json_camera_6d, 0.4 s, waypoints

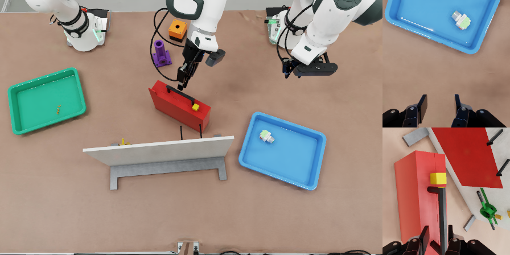R -34 -159 920, -32 77 56, -40 43 -81, 32. L 384 -199 909, 2 33 94, -100 1 1, 45. Camera 1043, -1 -33 -94
{"right": {"position": [-0.034, -0.159, 0.920], "rotation": [0.861, 0.479, -0.173, -0.400, 0.426, -0.812], "gripper": 0.032}, "left": {"position": [0.384, -0.199, 0.909], "rotation": [0.005, 0.942, -0.334, -1.000, 0.011, 0.014], "gripper": 0.045}}

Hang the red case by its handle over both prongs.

{"right": {"position": [-0.037, -0.150, 0.924], "rotation": [0.869, 0.465, -0.171, -0.358, 0.349, -0.866], "gripper": 0.032}, "left": {"position": [0.384, -0.199, 0.909], "rotation": [0.004, 0.942, -0.334, -1.000, 0.010, 0.014], "gripper": 0.044}}
